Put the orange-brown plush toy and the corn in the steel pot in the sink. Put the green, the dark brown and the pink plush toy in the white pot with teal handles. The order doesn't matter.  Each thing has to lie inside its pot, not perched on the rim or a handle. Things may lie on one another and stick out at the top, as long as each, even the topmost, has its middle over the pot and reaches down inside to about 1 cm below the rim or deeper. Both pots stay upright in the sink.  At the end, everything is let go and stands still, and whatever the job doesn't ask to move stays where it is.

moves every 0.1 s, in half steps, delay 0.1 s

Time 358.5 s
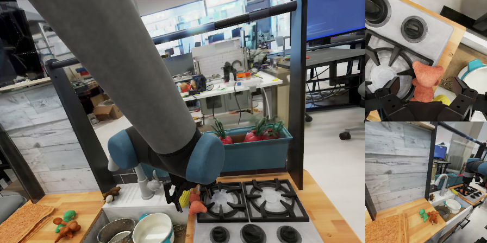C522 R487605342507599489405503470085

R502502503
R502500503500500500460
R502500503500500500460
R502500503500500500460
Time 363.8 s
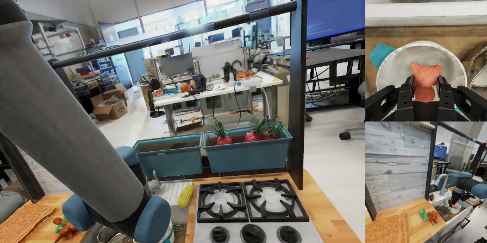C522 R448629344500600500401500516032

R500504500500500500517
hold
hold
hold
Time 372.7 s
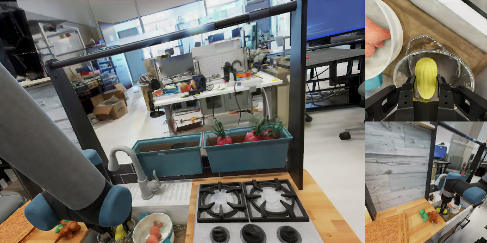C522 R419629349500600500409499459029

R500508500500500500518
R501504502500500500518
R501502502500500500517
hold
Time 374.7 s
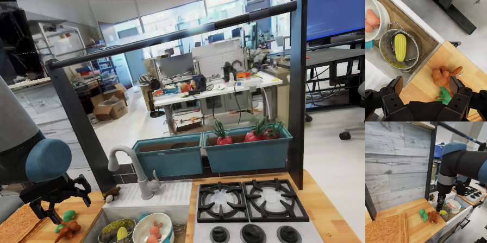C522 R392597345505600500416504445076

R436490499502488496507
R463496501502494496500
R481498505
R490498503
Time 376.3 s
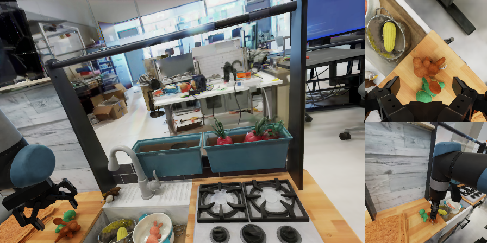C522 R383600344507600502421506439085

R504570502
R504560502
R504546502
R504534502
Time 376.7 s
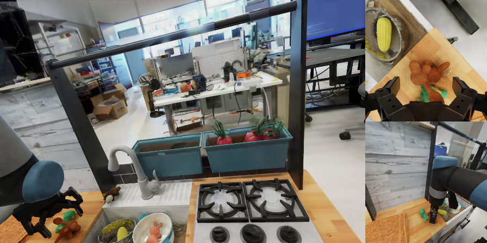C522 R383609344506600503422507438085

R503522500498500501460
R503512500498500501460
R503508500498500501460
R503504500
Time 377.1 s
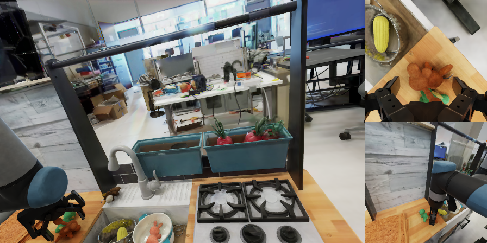C522 R383612345506600502422506438085

R503502500500500500460
R503502500500500500460
R500500500500500500460
R500500500500500500460
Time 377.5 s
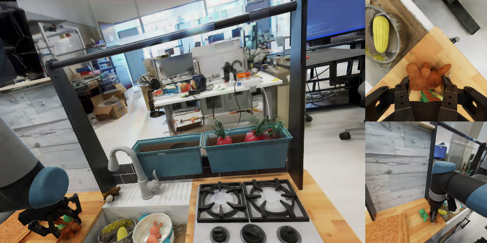C522 R383612345506600502422506438043

R500500500500500500460
R500500500500500500460
R503486498500502500460
R505470496
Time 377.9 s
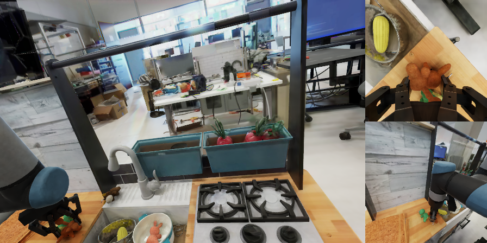C522 R383612345506600502422506438042

R519452495501516502490
R533436500501530502490
R549440504502550503490
R561448510502566503490
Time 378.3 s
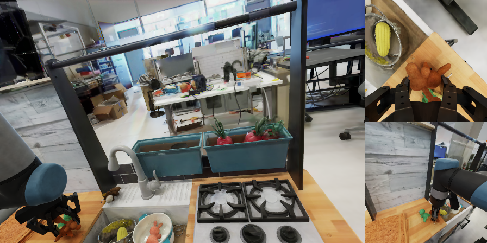C522 R385609343506600501419505442042

R572464514502582503490
R579476517502592503490
R583486519504598505490
R586492519504602505490
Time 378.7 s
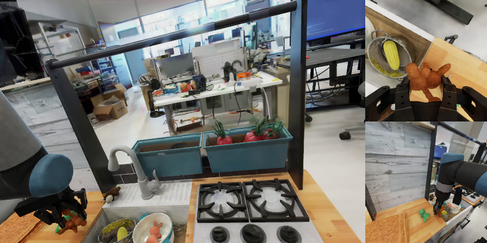C522 R392605344505600500406505465042

R588496518502604506490
R588498518502604506490
R586504519502602506490
R583510519501600504490
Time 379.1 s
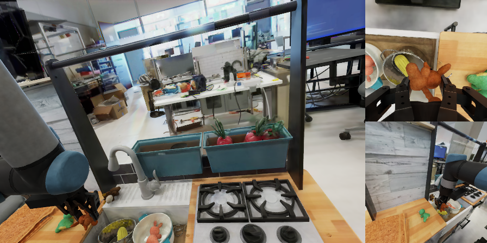C522 R404604345502600499401502513042

R575524515502588503490
R565536512502578503490
R547542509501556502490
R532542505501538502490
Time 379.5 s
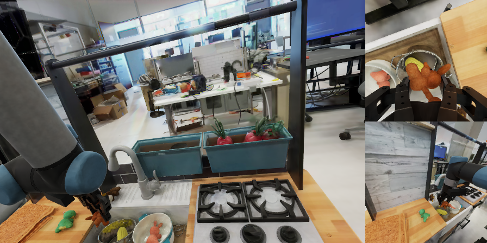C522 R413607347501600500413501549042

R518532504501522502490
R508520501500512500490
R503512500
R501506502
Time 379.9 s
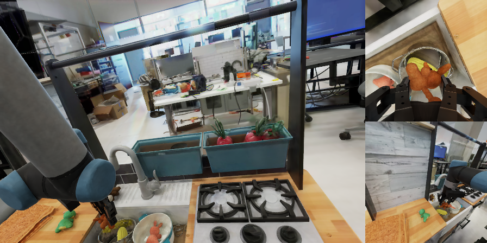C522 R416611348500600500419500559042

hold
hold
hold
hold
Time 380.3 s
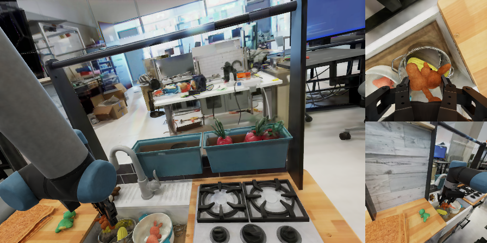C522 R416612348500600500420500560042

hold
R499506498500512500490
R497512500500524500490
R497532500500534500490
R497550500500540500490
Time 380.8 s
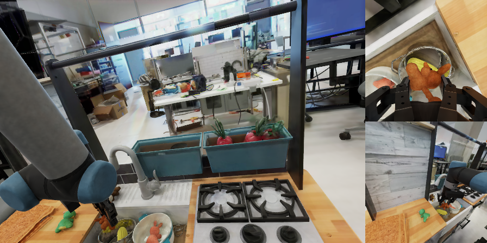C522 R416612348500600500422500563042

R497558500500532500490
R497560500500522500490
R499550498501512502490
R499540498
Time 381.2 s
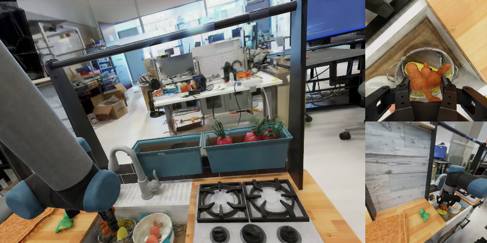C522 R416619348500600500432500573042

R499526498500502500520
R500516500500500500520
R500510500500500500520
R500504500500500500520
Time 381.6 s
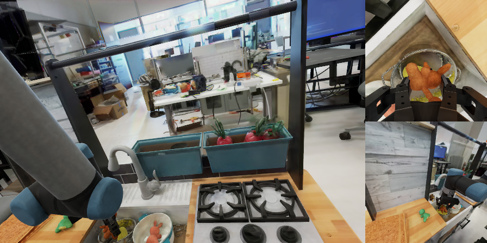C522 R416622348500600500433500574043

R500502500500500500518
hold
hold
hold
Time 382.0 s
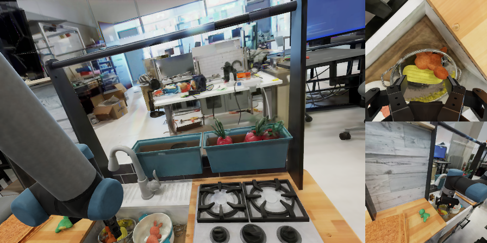C522 R416623348500600500433500574062

R500482500
R500464500
R496424501500498500500
R492388506
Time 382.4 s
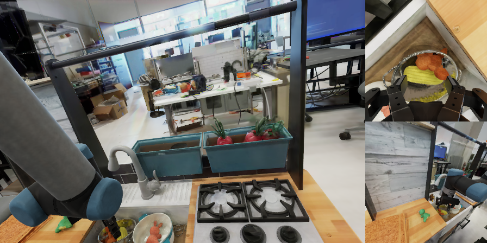C522 R416622347500600500433500574062

R461374512501482502505
R432372520501468502505
R383384529501446502513
R343396537504428502513
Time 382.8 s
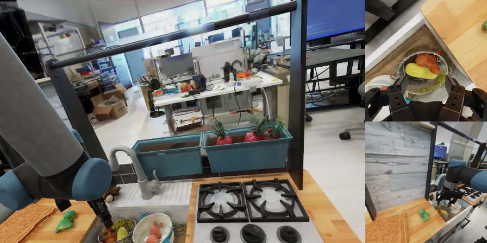C522 R412609347500600499429500570064

R323410540504420502515
R313420540504416502514
R329438538504424502512
R348452533503432500510
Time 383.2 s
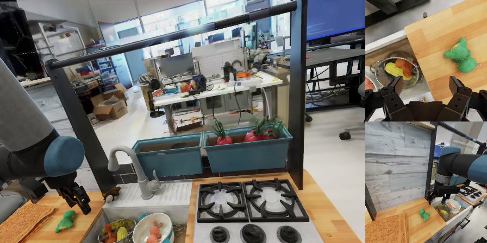C522 R392598351499600500411499545077

R386474526503450500506
R419490520503464500500
R450496517501478502500
R471498512501488502500
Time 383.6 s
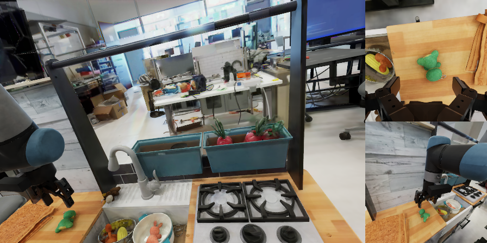C522 R377595354499600500403499523085

R485500507500494500500
R492500503
R497500502
hold
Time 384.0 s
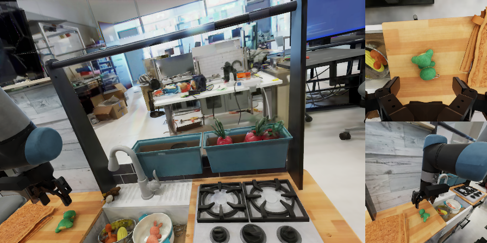C522 R375595355499600501402498519085

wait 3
R500514500498498501500
R500530500
R498552501500496503500
R500570503498496504500
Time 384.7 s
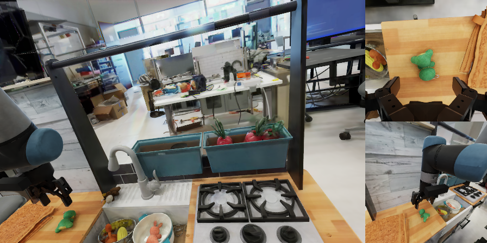C522 R374597355499600500402499518085

R500578503
R501578502
R500570500
R500560500
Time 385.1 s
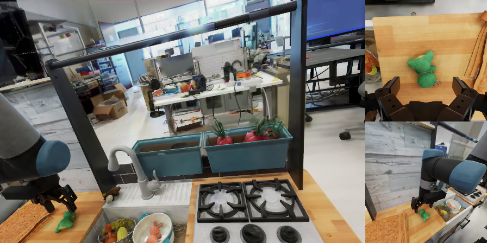C522 R374605356497600500401497517085

R500546500
R500534500
R502522499500500500460
R502512499500500500460
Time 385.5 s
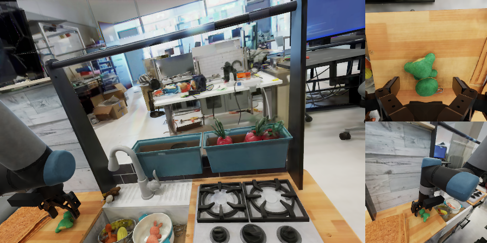C522 R374611355497600499401497517085

R502506499500500500460
R501504502
R501502502500500500460
R501502502500500500460
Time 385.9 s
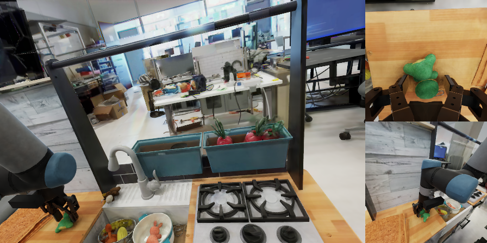C522 R374612355497600499401497517051

R501502502500500500460
R500500500500500500460
R502500499500500500464
R502500499500500500476
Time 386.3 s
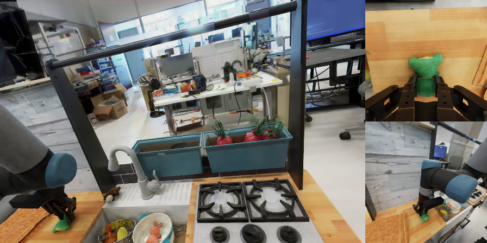C522 R374613356497600499401497516024

R502500499500500500476
R504484499500500500476
R509470498
R532448495
R553430496501500502490
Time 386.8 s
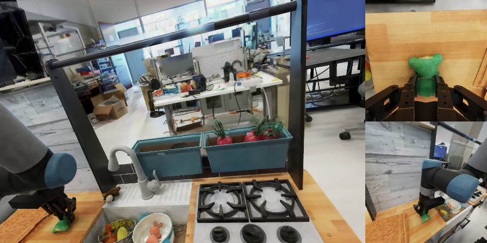C522 R375612355497600499401497516024

R595440491502500506490
R633454487503500510490
R669472482506500513490
R696486478505500516490
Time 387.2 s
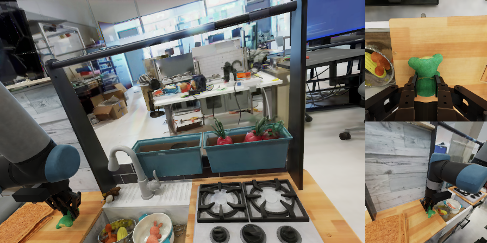C522 R385606353495600499401495516024

R714494474505500516490
R723500473505500516490
R727502472506500518490
R730502472506500518490
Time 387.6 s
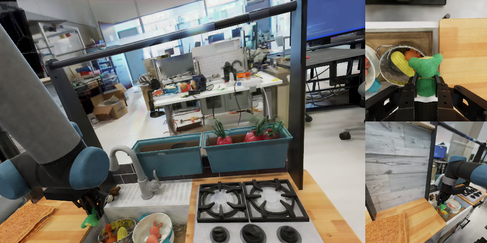C522 R409606349488599500402488516024

R720508472505500516490
R709516471505500516490
R670534473503500513490
R635552478503500510490
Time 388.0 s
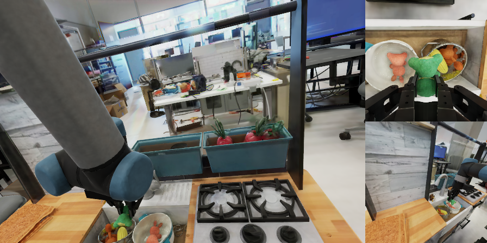C522 R436607346481598502403481516024

R590556485502500506490
R554554491
R529538495
R514524499
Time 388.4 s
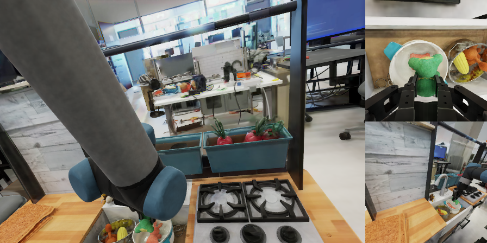C522 R449613344478598503404478516024

R506512501
R501506502
hold
hold
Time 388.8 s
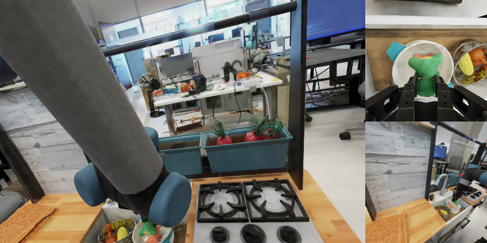C522 R450615343478598503404478516024

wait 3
R500504503501490502490
R501508504501478502490
R502522506500468500490
R501534507500460500490
R501542507500466500490
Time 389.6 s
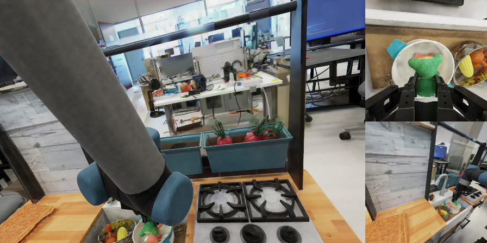C522 R450616344477597502403477509024

R501546504500476500490
R500540503500486500490
R500532500500492500490
R499522498500496500530
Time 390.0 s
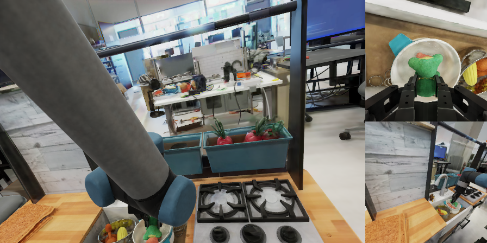C522 R450621345477597500403477498024

R499514498500498500530
R499508498500498500530
R500504500500500500530
R500502500500500500525
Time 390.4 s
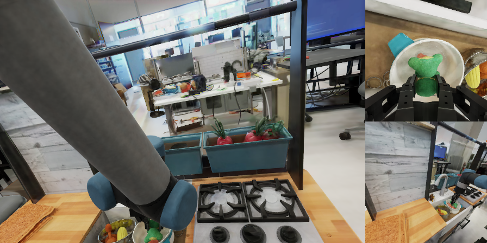C522 R450623345477597500403477497037

R500502500500500500510
hold
hold
R500484500
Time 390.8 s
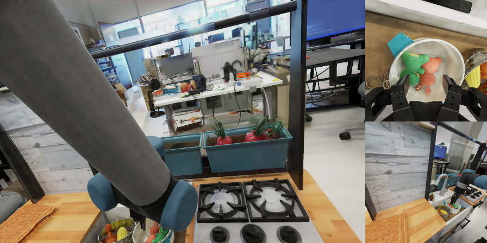C522 R450624345477597500403477497054

R500468500
R498432501
R501400504
R484380515504502499500
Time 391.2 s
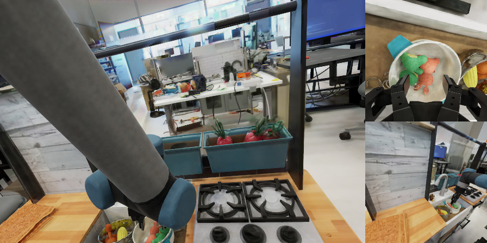C522 R450621344477597499403477497054

R466372524507504499500
R425382544514508499509
R390394558521512501509
R360408572528514501516
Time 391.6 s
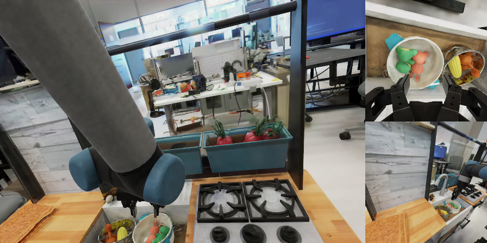C522 R446608346477597502403477498054

R341416579531516501516
R339426580531516501514
R343432578531516501512
R364448569527514502509
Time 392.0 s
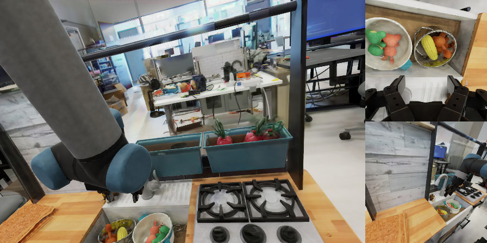C522 R428598354477596514403477501069

R381462563524512501508
R414480550518508501500
R440494537513506500500
R463500524507504499500
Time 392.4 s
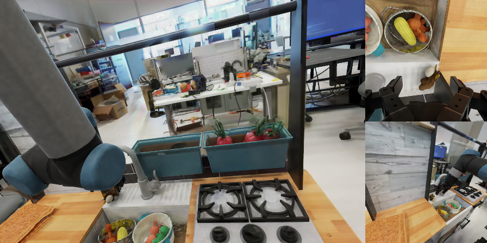C522 R413594362478594525403476504077

R480502513
R489502509
R495500504
hold
